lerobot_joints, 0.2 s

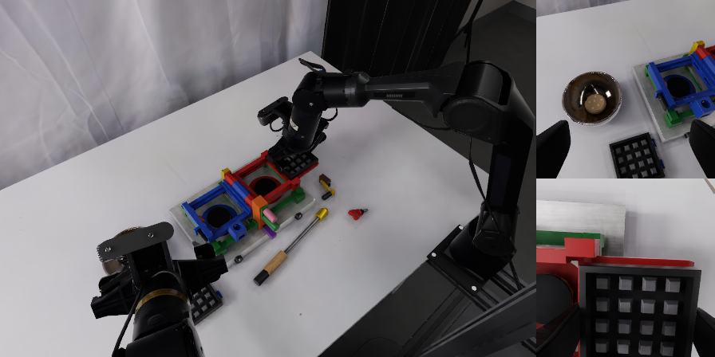R joints 17 114 -84 -5 57 24, 391 -143 82, 18 -2 -98, 5 -100 3, 84. L joints -18 49 -35 -1 29 2, 260 224 228, 75 -19 -64, -27 -96 -3, 93. Camera 0 227 697, 49 -37 -79, -60 -80 0
{"right_j1.pos": 16.9, "right_j2.pos": 113.8, "right_j3.pos": -84.0, "right_j4.pos": -5.0, "right_j5.pos": 56.8, "right_j6.pos": 23.7, "right_grip.pos": 84, "left_j1.pos": -18.2, "left_j2.pos": 48.9, "left_j3.pos": -35.1, "left_j4.pos": -1.3, "left_j5.pos": 29.3, "left_j6.pos": 1.6, "left_grip.pos": 93}

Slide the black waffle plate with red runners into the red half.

{"right_j1.pos": 17.9, "right_j2.pos": 114.2, "right_j3.pos": -84.7, "right_j4.pos": -4.2, "right_j5.pos": 56.9, "right_j6.pos": 24.5, "right_grip.pos": 69, "left_j1.pos": -18.2, "left_j2.pos": 48.9, "left_j3.pos": -35.1, "left_j4.pos": -1.3, "left_j5.pos": 29.3, "left_j6.pos": 1.6, "left_grip.pos": 92}
